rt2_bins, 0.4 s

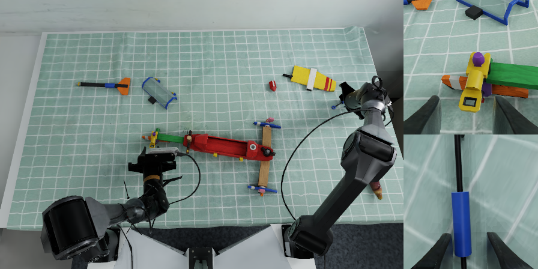R 474 -556 18, 36 -19 -91, -85 -47 -24, 24. L 275 157 78, 85 15 -50, 7 -98 -17, 35. Camera 6 0 928, 36 -1 -93, -2 -100 0

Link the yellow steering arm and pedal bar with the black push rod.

0 128 128 128 128 128 128 194 128 128 128 128 128 128 170
